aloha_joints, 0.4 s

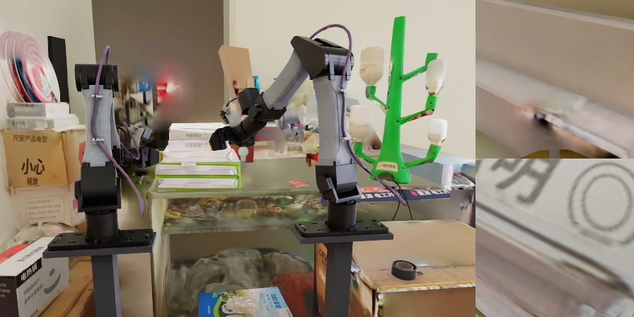R joints 25 98 58 9 -8 -5, 430 -33 149, 70 49 -52, 57 -82 0, 87. L joints 10 120 50 57 66 9, 449 184 116, 54 -84 -9, -84 -54 4, 0. Camera -711 61 315, 98 -12 -18, -12 -99 0
[0.167, 2.089, 0.878, 0.997, 1.161, 0.164, 0.00, 0.440, 1.717, 1.006, 0.163, -0.140, -0.084, 0.93]

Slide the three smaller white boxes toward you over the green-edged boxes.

[0.171, 2.092, 0.883, 0.996, 1.172, 0.176, 0.00, 0.442, 1.709, 1.001, 0.161, -0.133, -0.083, 0.93]
